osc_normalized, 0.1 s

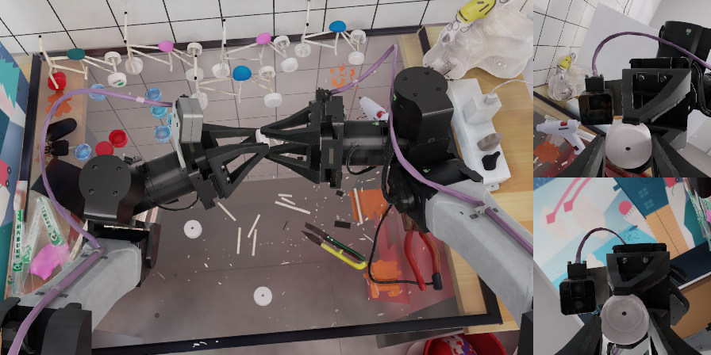R 339 -3 272, 13 99 -9, -49 -1 -87, 29. L 340 18 269, 28 -95 10, -86 -21 46, 29. Camera 56 28 853, 38 -3 -93, -8 -100 0

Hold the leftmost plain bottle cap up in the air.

[0.000, 0.000, 0.000, 0.000, 0.000, 0.000, 0.03, -0.012, 0.000, 0.000, 0.000, 0.000, -0.014, 0.50]
